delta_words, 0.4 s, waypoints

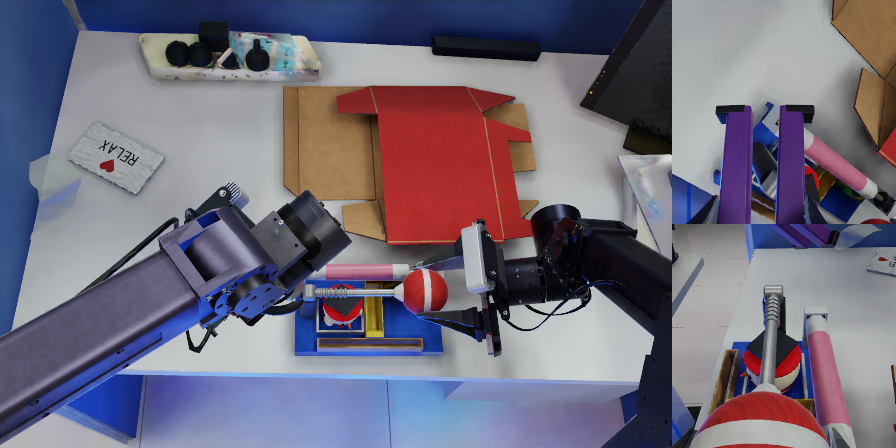R 154 758 268, -95 30 -2, -1 3 100, 60. L -29 692 267, 7 91 40, 71 -33 62, 40. Camera 868, 5 90 43, 100 -5 0

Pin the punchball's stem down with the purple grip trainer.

R right 2 down 9 away 1 tipaway 1 ccw 1 tipright 2 close 11 L right 33 up 20 near 2 tipnear 11 ccw 11 tipright 11 close 14
